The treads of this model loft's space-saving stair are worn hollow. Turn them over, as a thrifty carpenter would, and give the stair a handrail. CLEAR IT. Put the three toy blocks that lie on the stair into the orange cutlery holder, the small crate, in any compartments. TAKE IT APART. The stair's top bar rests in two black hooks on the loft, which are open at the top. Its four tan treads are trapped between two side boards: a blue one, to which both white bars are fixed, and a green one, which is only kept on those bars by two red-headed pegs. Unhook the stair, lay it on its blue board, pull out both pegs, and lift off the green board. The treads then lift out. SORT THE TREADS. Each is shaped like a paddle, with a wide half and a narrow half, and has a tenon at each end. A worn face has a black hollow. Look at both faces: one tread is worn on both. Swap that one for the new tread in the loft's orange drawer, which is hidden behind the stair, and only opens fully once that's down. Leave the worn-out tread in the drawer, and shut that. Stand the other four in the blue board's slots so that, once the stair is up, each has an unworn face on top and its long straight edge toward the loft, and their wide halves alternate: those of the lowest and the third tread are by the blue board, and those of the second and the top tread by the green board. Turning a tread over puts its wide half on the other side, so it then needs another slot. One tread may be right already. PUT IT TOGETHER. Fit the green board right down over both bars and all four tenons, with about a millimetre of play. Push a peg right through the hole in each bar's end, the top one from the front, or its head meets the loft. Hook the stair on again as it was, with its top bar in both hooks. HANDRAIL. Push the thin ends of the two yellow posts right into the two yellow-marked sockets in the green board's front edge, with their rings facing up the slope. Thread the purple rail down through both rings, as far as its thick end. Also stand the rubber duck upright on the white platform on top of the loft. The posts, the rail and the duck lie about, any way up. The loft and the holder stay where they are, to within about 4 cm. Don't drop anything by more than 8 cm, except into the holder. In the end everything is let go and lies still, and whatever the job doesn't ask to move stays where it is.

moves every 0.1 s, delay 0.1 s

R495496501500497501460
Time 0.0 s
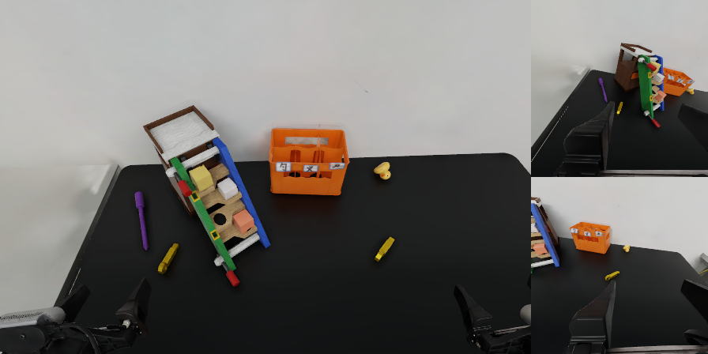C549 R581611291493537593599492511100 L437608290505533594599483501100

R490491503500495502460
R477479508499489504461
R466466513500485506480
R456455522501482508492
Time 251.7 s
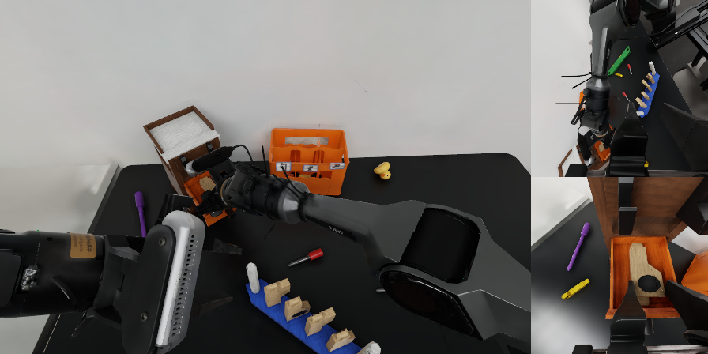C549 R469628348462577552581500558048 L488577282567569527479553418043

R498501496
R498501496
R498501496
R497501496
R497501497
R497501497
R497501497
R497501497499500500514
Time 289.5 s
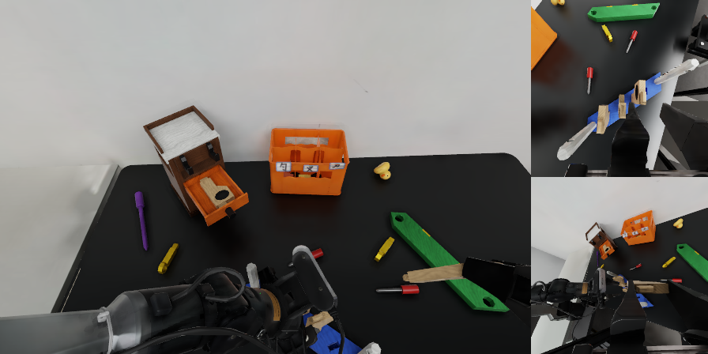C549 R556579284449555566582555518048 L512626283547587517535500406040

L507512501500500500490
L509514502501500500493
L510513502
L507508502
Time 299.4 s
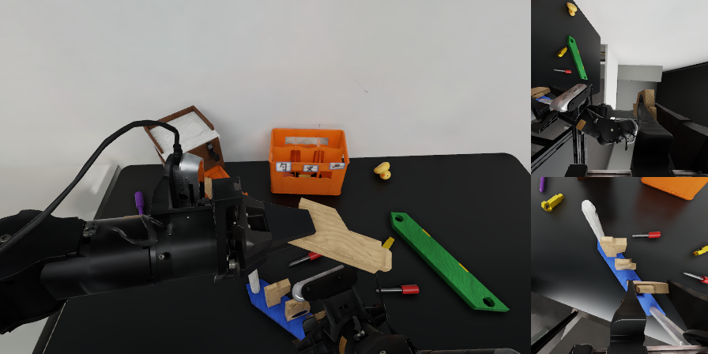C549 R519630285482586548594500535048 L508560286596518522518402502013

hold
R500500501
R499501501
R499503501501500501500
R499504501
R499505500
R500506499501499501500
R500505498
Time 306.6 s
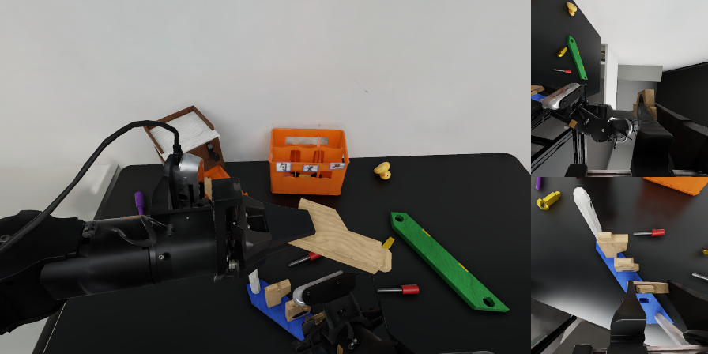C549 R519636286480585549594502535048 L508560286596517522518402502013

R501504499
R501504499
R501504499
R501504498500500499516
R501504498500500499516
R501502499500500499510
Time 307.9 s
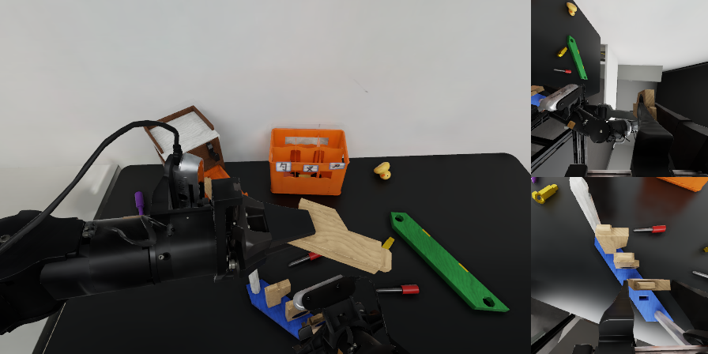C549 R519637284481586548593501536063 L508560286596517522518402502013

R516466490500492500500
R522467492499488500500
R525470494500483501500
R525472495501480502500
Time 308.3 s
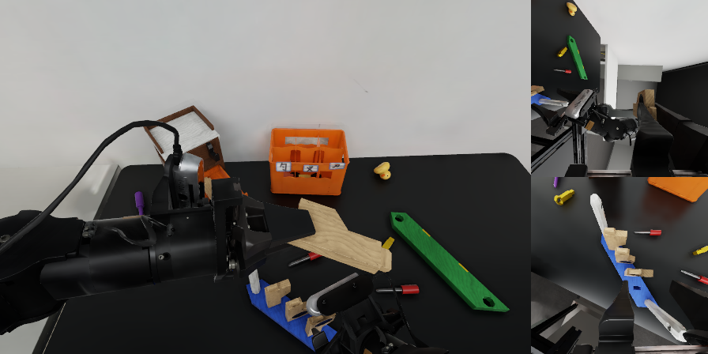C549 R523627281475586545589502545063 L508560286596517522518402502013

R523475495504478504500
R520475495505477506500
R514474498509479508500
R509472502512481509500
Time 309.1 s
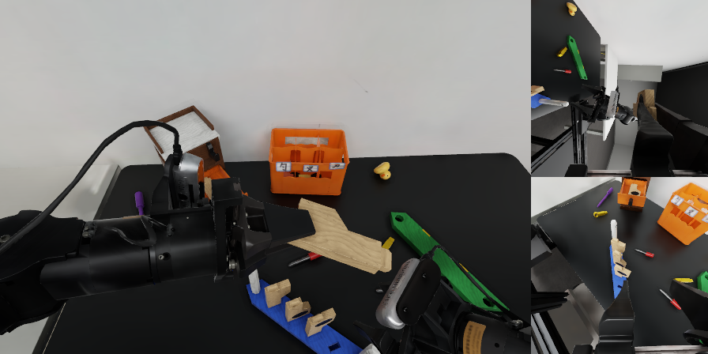C549 R533611284448572547566499575063 L508560286596517522518402502013

R491466517516493509500
R493466514517493508500
R494461515519493508500
R495454516523492509500
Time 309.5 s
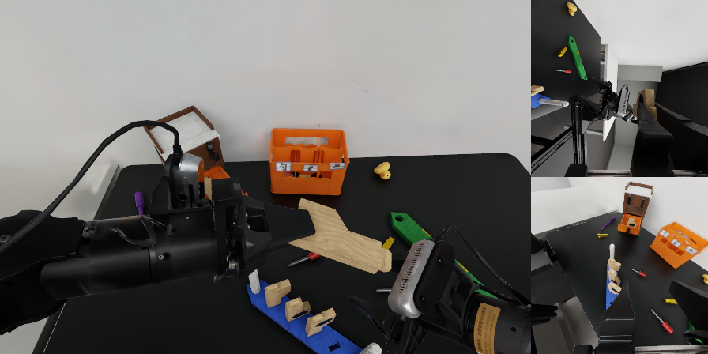C549 R531601290438557554561491579063 L508560286596517522518402502013

R496452515525492508500
R498451512526492507500
R500451510527493506500
R501450508528494505500
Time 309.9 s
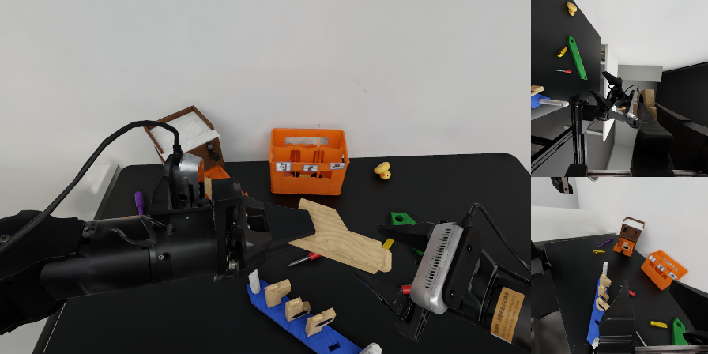C549 R531590295431539560556476580063 L508560286596517522518402502013

R502449506529495505500
R504450503528496504500
R505451501528496503500
R505456496527496501500
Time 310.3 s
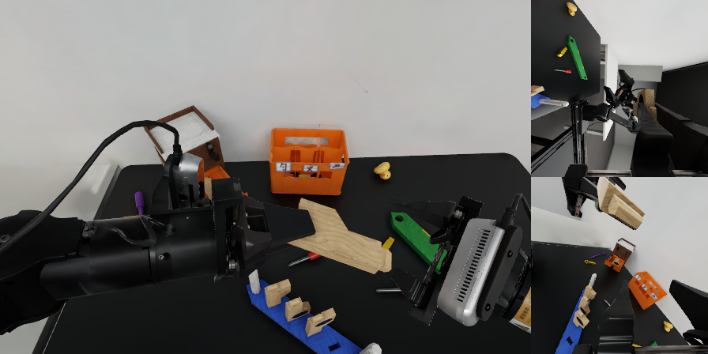C549 R532578297426520564551455573063 L508560286596517522518402502013

R504458492528494499500
R502462488528493497500
R502466485527493495500
R500472481526492493500
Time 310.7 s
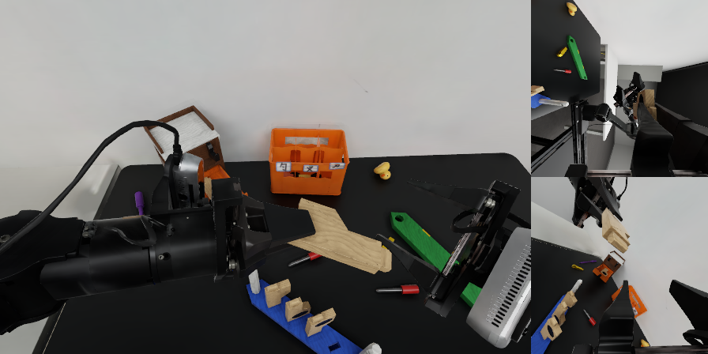C549 R533568296423505563546435561063 L508560286596517522518402502013

R500476479525492492500
R499482477524492490500
R498486476523492488500
R498492475521492487500 L501501501498500500500
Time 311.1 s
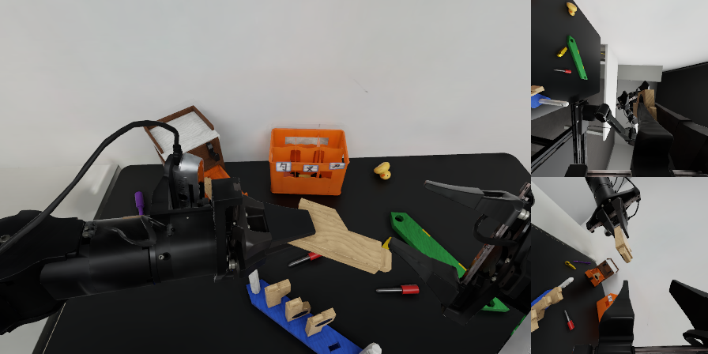C549 R533562290418498557534418545063 L508560286596517522518402502013

R498496476520492486500 L502501502496501499500
R498496483514494491500 L502501502496501499500
R498496487510495494500 L506503506491501499500
R499495490508497496500 L508505509488500498500
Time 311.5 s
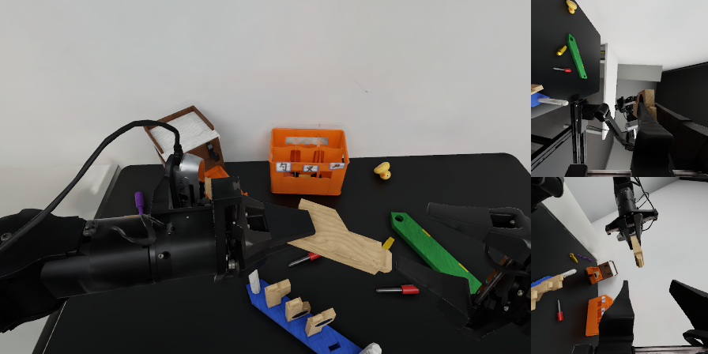C549 R532564284413501550518407533063 L508560286596517521517402503013

R500494492507498497500 L508504509488500498500
R500493495505499498500 L507502508489500498500
R501492497504500500500 L507501507490500498500
R501491498503500501500 L507501508489500498500
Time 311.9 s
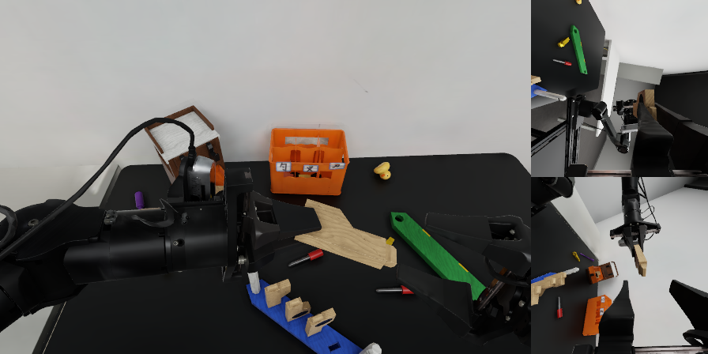C549 R532565282412503548513406530063 L510562288596519519516402515013

R501490498503500501500 L507501508490500498500
R500490498503500501500 L507501507491500498500
R500490498503500502500 L506501506492500498500
R500490498503500502500 L504500505494500499500
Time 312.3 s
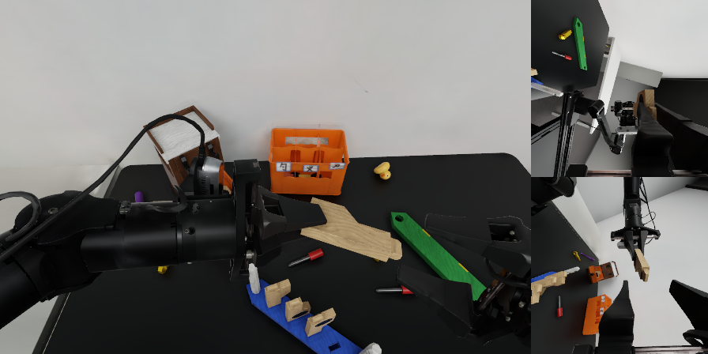C549 R532565282412503548513405530063 L512564290597519518514404524013

R501490499503500502500 L503498503496501499500
R501490499503501502500 L502498502
R501490498503500502500 L502498502
R501490499503501502500 L502499502
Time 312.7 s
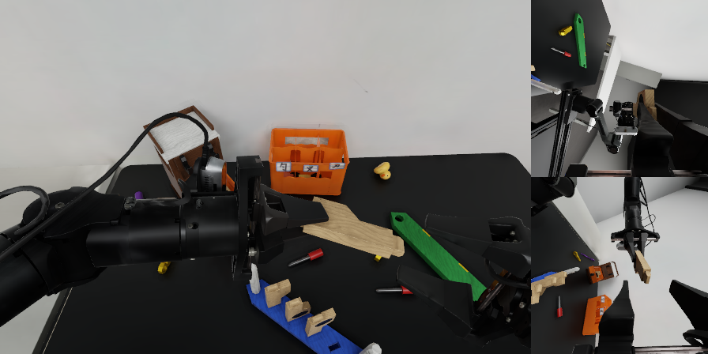C549 R532565282412503547513405529063 L512564290597519517514405527013

R501490499503501502500 L502499502
R500490499503500502500 L502499502
R501490499503500502500 L502499502
R501490499503501502500 L502499502
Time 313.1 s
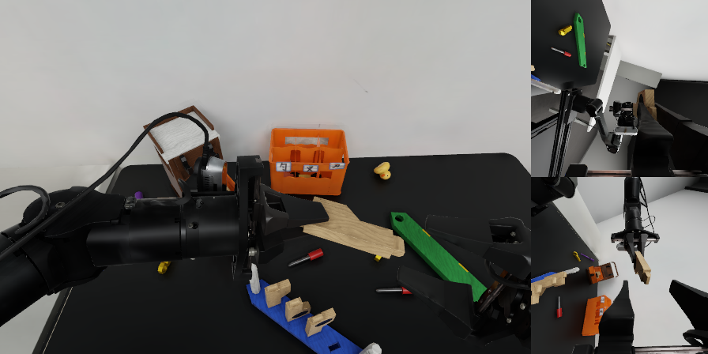C549 R532565282412503547513405529063 L512564290597519516514405527013

R501490500 L502499502
R501491500 L502499502
R501490500 L501499502
R501490500 L501499501
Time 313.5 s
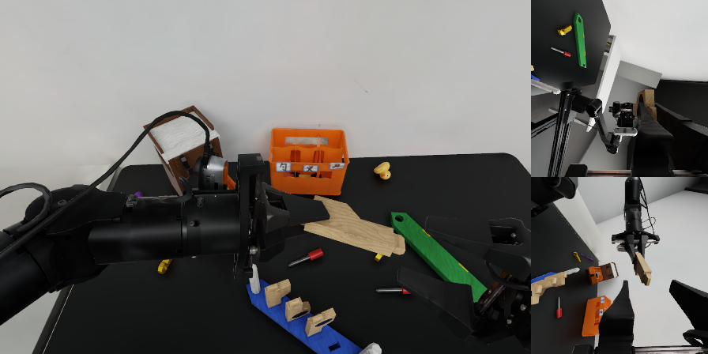C549 R532565281412503547512405529063 L513563291597519516513405528013

R501490500
R501490500502501502500
R502490500502501502500
R502490500502501502500
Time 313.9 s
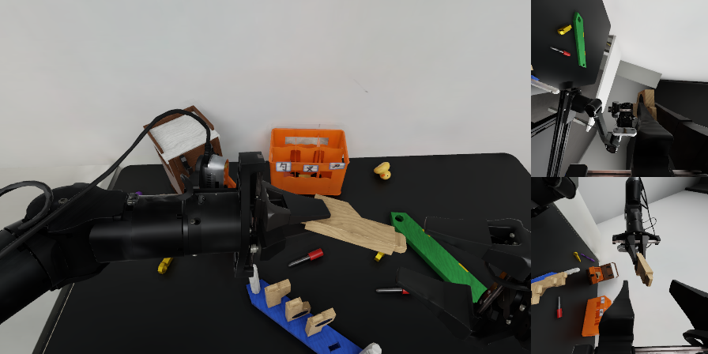C549 R532565281412503547512405529063 L513563291597518516513405528013

R501490500502501502500
R501490499502501502500
R501490499502500502500
R501490500502501502500
R501490499503501502500
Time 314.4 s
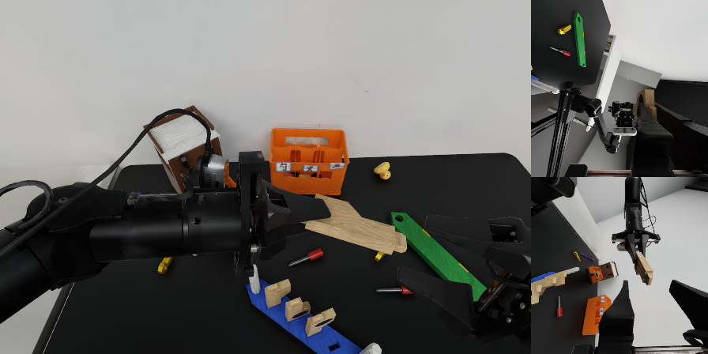C549 R532565282412503548513405529063 L513563291597518516513405528013

R500490499503500502500
R501490499503500502500
R501490499503501502500
R501491500
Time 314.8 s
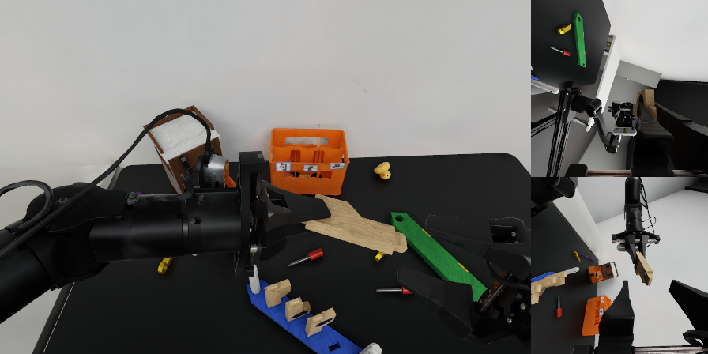C549 R532565282412503547513405529063 L513563291597518516513405529013

R501491500
R501490500
R501490500
R501491500
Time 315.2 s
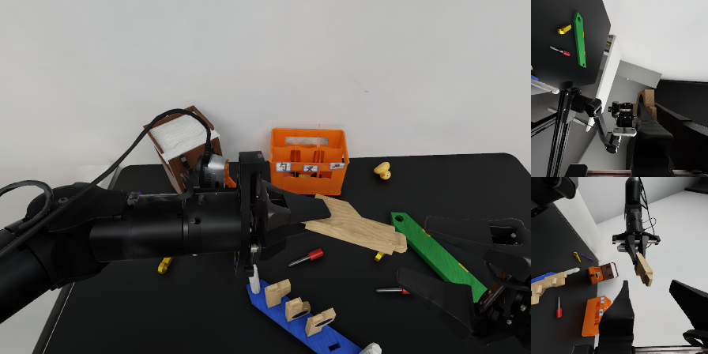C549 R532565281412503547512405529063 L513563291597518516513405528013

R502490501502501502500
R502490501502501502500
R501490500502501502500
R500490499
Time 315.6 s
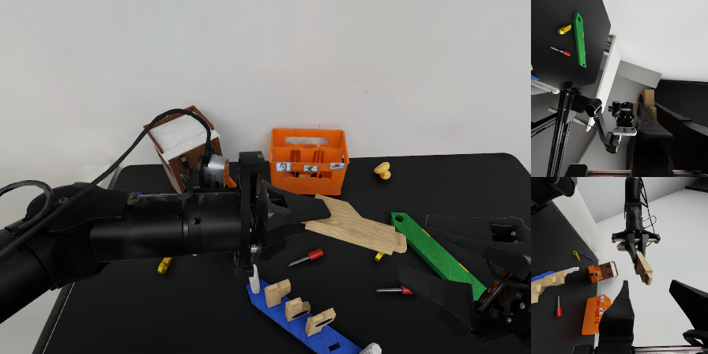C549 R532565282412503548513405529063 L513563291597518516513405528013

R501490500
R501490500502501502500
R501490500502501502500
R500489501502502502495
R499488501502502502495
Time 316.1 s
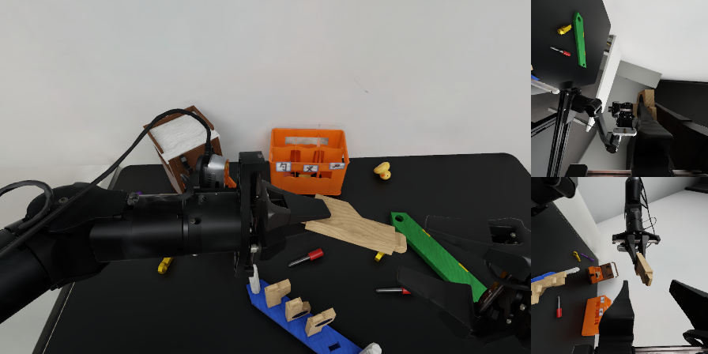C549 R532565281412503547512405529062 L513563291597518516513405528013

R499487502502503502490
R500484503503503503490
R501484503503503504490
R501484502503503504490
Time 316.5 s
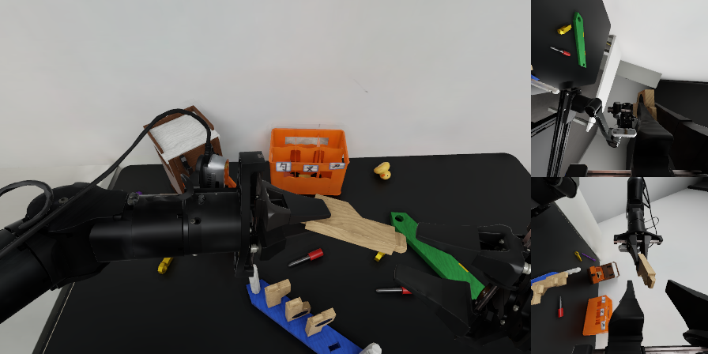C549 R531565282412504548511405529049 L513563291597518516513405528013

R502485501503502503490
R502486502503502503490
R503486502503502503490
R502486500503501503492
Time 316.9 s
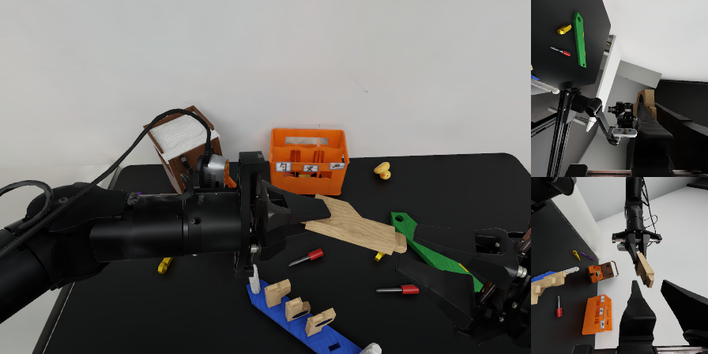C549 R531565282413504549512405529034 L513563291597518516513405528013

R502486500502501503500
R502486500502501503500
R501486500502501503500
R501487499503501503500
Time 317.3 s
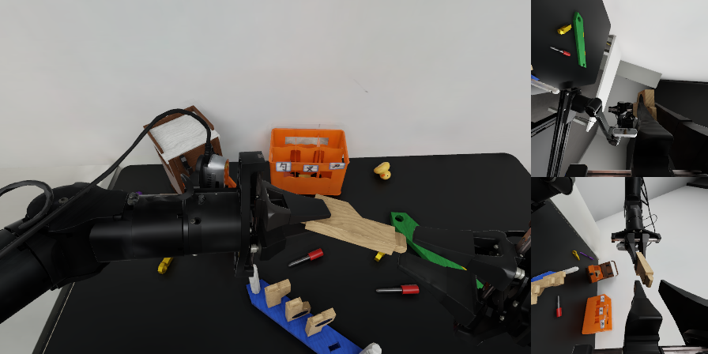C549 R531564282413503549513405529028 L513563291597518516513405528013

R502487500503501503500
R502487500503501503500
R502487500503501503500
R502487500503501503500
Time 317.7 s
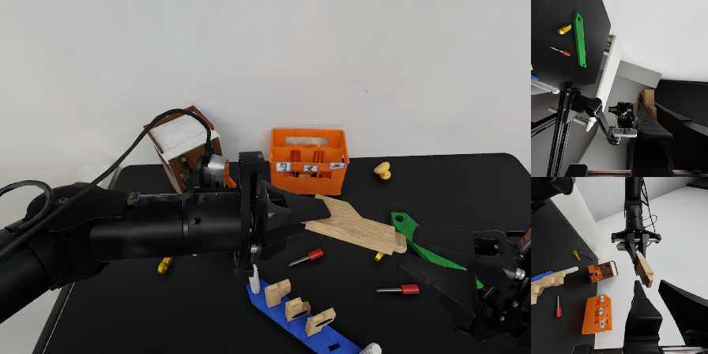C549 R531564282413503549512405529028 L513563291597518516513405528013

R502487500502501503500
R501487499502501503500
R501487499502500503500
R502487500502501503500
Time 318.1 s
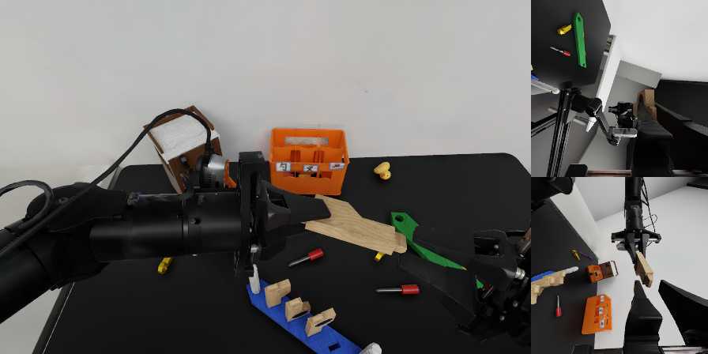C549 R531564282413503549512405529028 L513563291597518516513405528013

R502487500502501503500
R501487499503500503500
R501487499503500503500
R500487499503500503500
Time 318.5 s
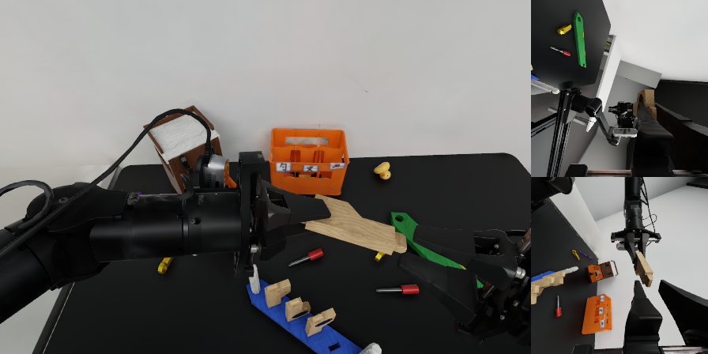C549 R531564283413503549513405529028 L513563291597518516513405528013

R500486499503500503500
R500486499503500503500
R500486499502501504500
R500486500502501504500
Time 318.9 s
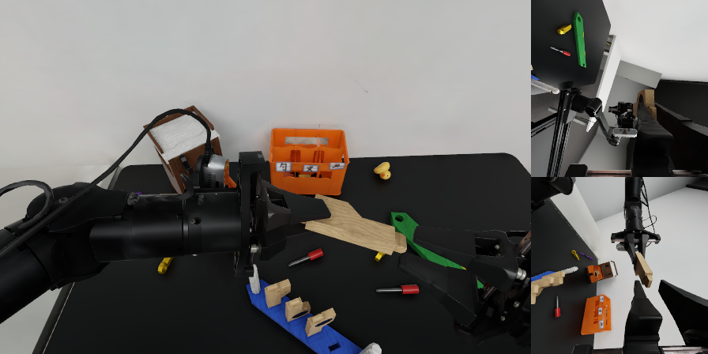C549 R531564282412503548512405528028 L513563291597518516513405528013

R501486501502501503500
R502487502503502503500
R502487502502502503500
R502487501502501503500
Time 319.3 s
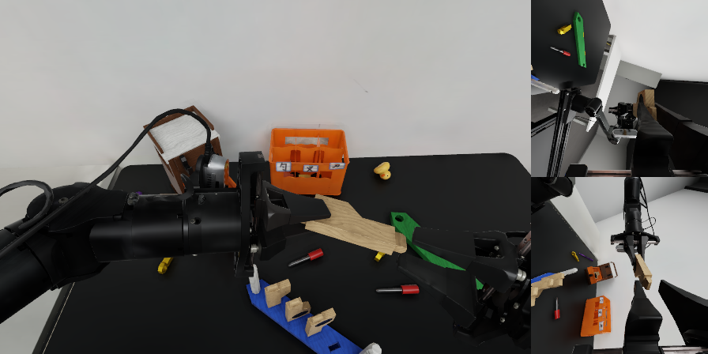C549 R530564282412502548513405528028 L513563291597518516513405528013

R502487501502501503500
R502487501502501503500
R501488500502501503500
R501488500502501503500
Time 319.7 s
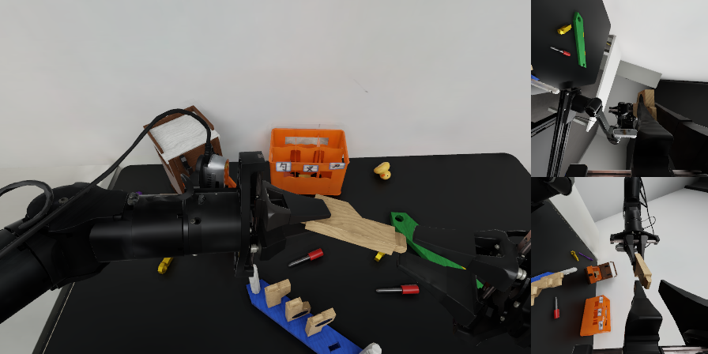C549 R531564282413502549513405528028 L513563291597518516513405528013

R501488501502501503500
R502487501502501503500
R502487501502501503500
R502488501502501503500
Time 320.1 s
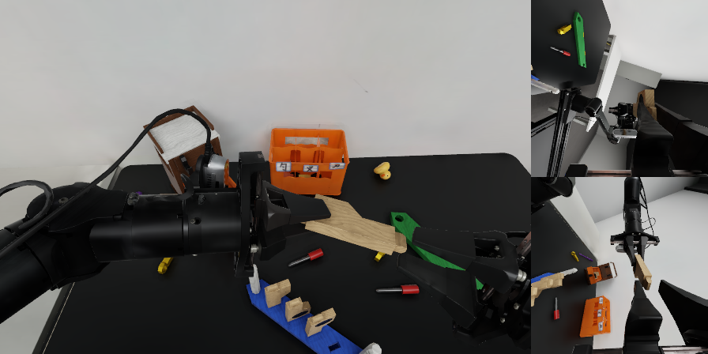C549 R530563282412502548513405528028 L513563291597518516513405528013

R501488500502501503500
R501488500502501503500
R501488501502501503500
R502488501502501503500
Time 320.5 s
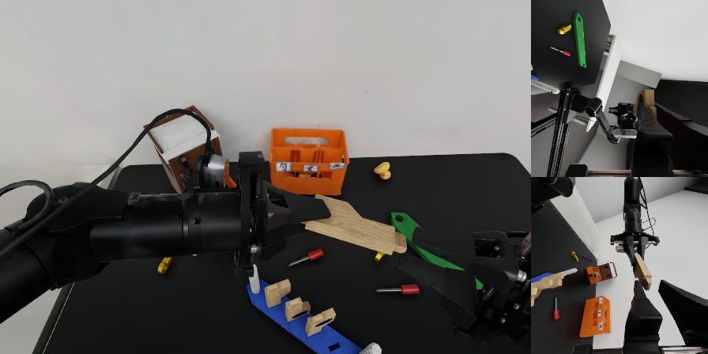C549 R530563282412502548513405528028 L513563291597518516513405528013

R502488501502501503500
R500488502501501503500
R498488503501501503500
R495489506501501503500
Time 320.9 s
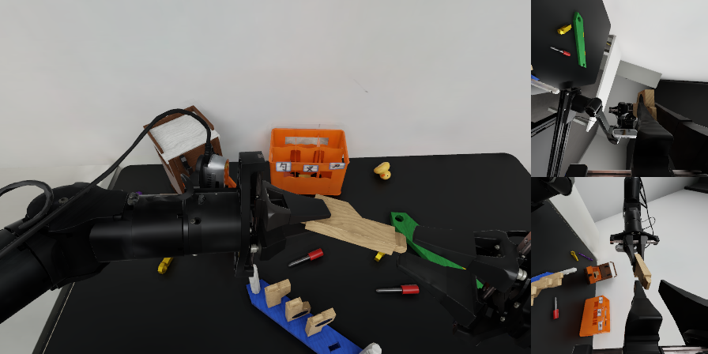C549 R530563282412502548513405528028 L513563291597518516513405528013

R493489509501502503500
R492489510501503503500
R493488509501503503500
R495488509501503503500
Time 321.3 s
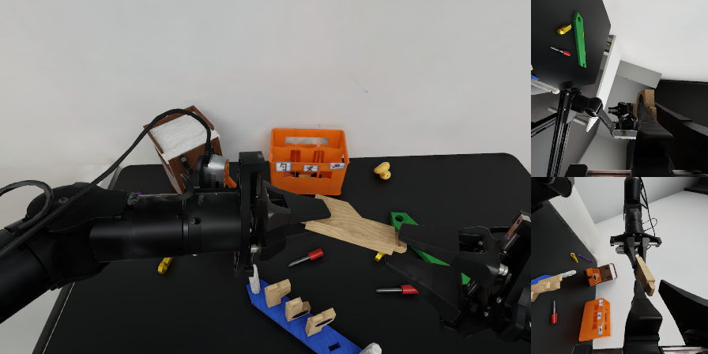C549 R527564283412502548513405528028 L513563291597518516513405528013

R494488507501502503500
R494488506501501503500
R495489505501501503500
R496489504501501503500
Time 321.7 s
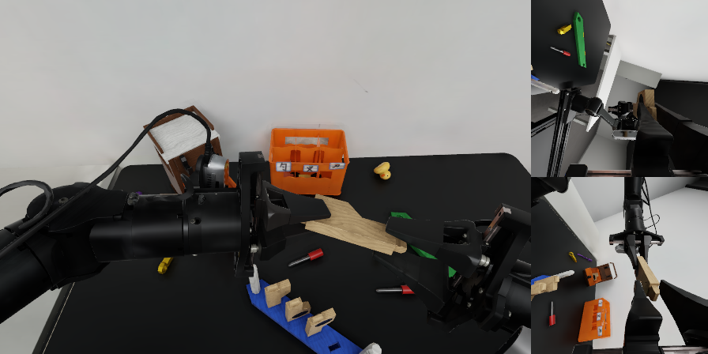C549 R525564285413502549513405528028 L513563291597518516513405528013

R497489504501501503500
R499488503501501503500
R500488503
R500488502
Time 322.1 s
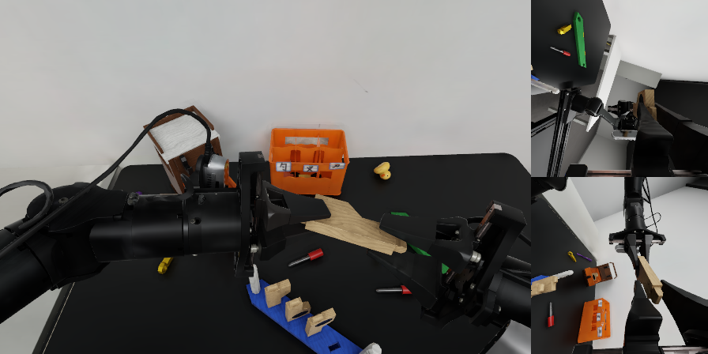C549 R524564286413502549514405528028 L513563291597518516513405528013

R500488501
R500488501
R500488501
R501488501
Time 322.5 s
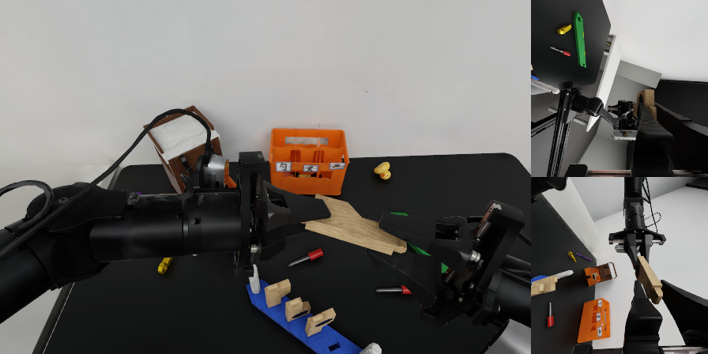C549 R524564286413502549514405528028 L513563291597518516513405528013

R501489501
R501488501
R500488501
R500488501
R500489501
R500489501
R500489501501500503495
R501489501501501503495
R500488500501500503490
R500488500501500503490
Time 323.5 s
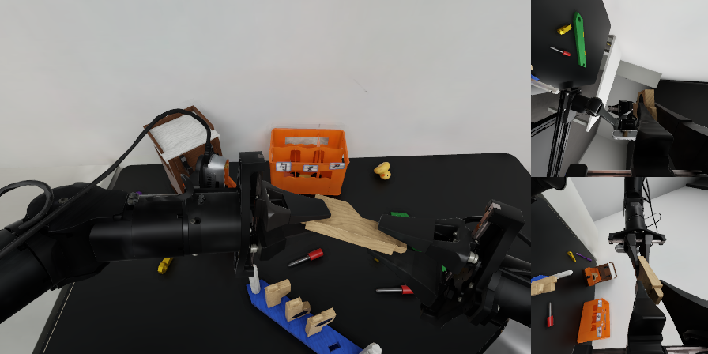C549 R524564286413502549514405528022 L513563291597518516513405528013

R501488501500500503490
R500489500501500502492
R500490500501500502494
R500490500502500502495
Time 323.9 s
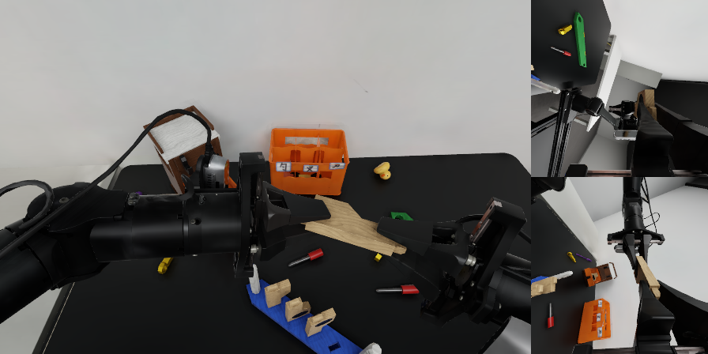C549 R524563286413502549514405529013 L513563291597519516514405528013

R500490500502500502495
R500490500502500502505
R500490500
R500490500
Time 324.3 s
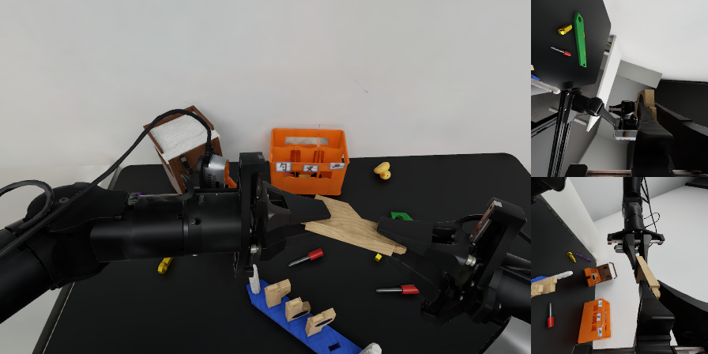C549 R524563286413502549514405529013 L513563291597519516514405528013

R500490500
R500490500
R500490500
R500490500
R500490500
R500490500
R500491500
R500492500
R500492499
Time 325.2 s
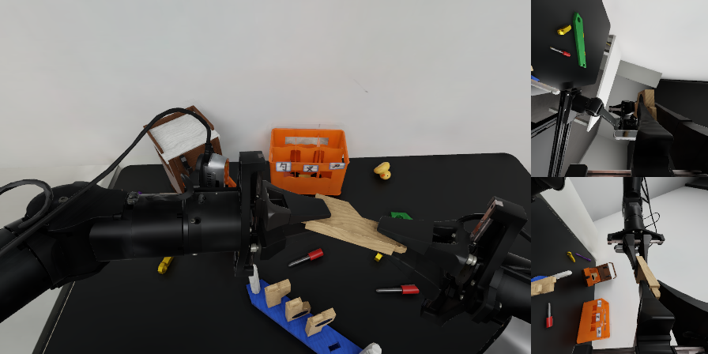C549 R524563286413502549514405528013 L513563291597519516514405528013

R500492499
R500493500
R500492500
R500492499
R500493499
R500493500
R500492500
R500492499
R500493499 L500501500500500500516
R500493500 L500501500500500500516
R500493500 L500501499500500500510
R500495499 L500502499
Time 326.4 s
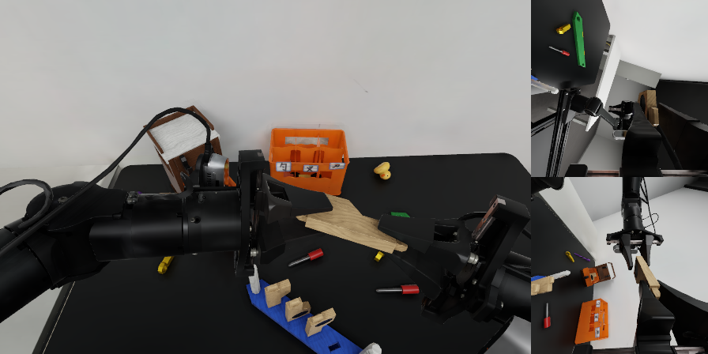C549 R524562286413501549514405527013 L513563291597518516513405529027

R500496499 L499502500
R500496499 L499502500
R500496500 L495501499
R500497500 L491500498
R501500507497503500500 L482498496
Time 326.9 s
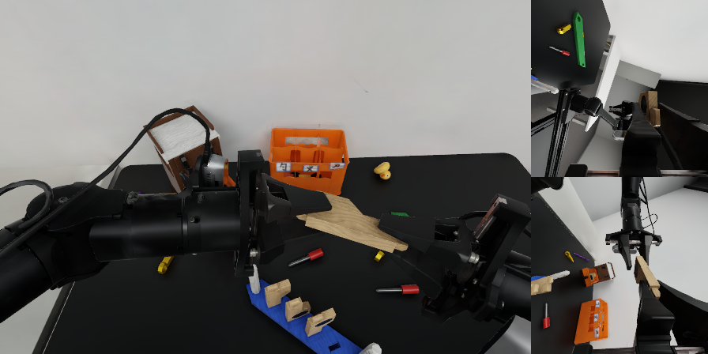C549 R524562286413501549514405526013 L512563292597518517512405530028

R501504514495506498500 L476497493
R502514525491510495500 L478498491502502502500
R502522533488514492500 L482499491502502502500
R502517525491510494500 L489501493502502502500
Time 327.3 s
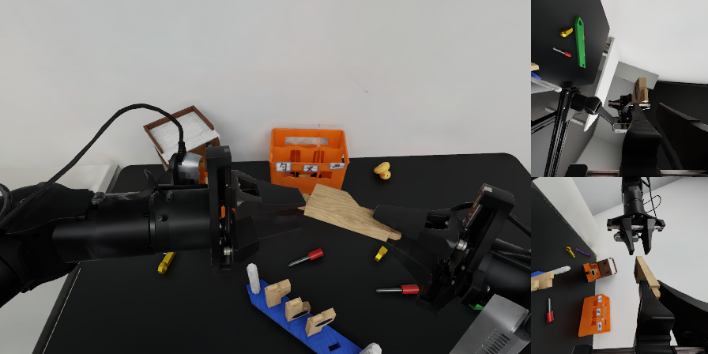C549 R524564292417507555513406531013 L506561291597517518511405530028

R503521523490510492500 L494502495
R503525522488511491500 L498503496
R504533524486512487500 L499503496
R505537524484513486500 L499503496
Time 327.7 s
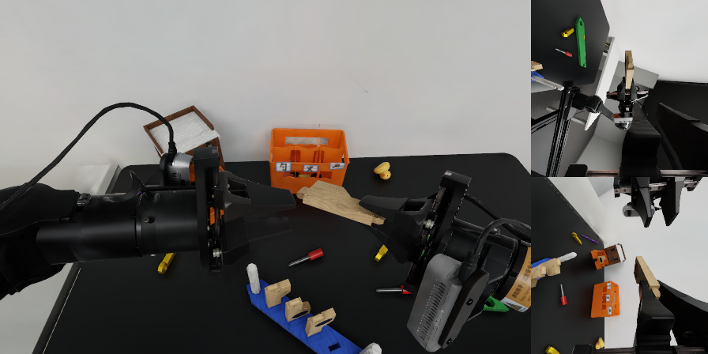C549 R525572300425522563507409540013 L504561291597517517511405529028

R507538520485513485500 L499503496
R508537518485513485500 L499503496
R509537514485513485500 L499503496
R510536511487512484500 L499503496
